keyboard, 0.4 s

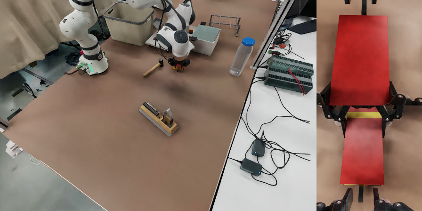R 115 791 900, 6 90 42, 99 -1 -13, 35. L 133 833 1032, -7 90 -42, -99 -1 14, 79. Camera 851, -3 81 59, 100 3 0

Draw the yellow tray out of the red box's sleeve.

L> x40
